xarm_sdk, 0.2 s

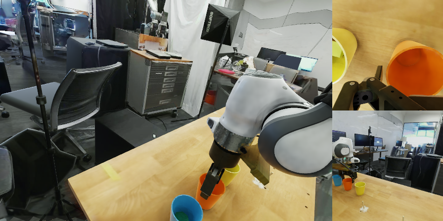R 530 184 65, 1 0 -100, -36 93 0, 88. Camera 374 538 452, 69 -57 -44, -56 -81 19
arm.set_servo_cartesian([529.8, 184.4, 64.7, -179.8, 0.4, -158.7])
arm.set_gripper_position(848)

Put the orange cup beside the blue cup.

arm.set_servo_cartesian([522.3, 182.9, 129.0, -179.8, -0.3, -158.7])
arm.set_gripper_position(850)
